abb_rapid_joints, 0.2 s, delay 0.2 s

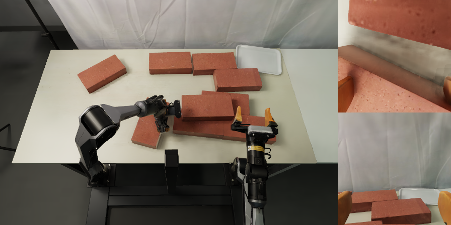R joints -7 0 -1 -2 3 4, 180 -316 257, 99 -11 9, -11 -99 -3, 100. L joints -51 107 -61 7 36 30, 259 28 45, 23 -9 -97, -97 -10 -22, 100. Camera -177 -5 952, 46 1 -89, -1 -100 -1
T_ROB_R: MoveAbsJ [-7.5,0.0,-1.2,-1.8,3.0,4.0], vmax, fine, tool0;
T_ROB_R: g_MoveTo 99.8;
T_ROB_L: MoveAbsJ [-51.1,107.0,-61.0,7.1,36.1,30.0], vmax, fine, tool0;
T_ROB_L: g_MoveTo 99.8;

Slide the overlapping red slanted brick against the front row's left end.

T_ROB_L: MoveAbsJ [-56.9,100.3,-46.9,6.8,35.7,36.3], vmax, fine, tool0;
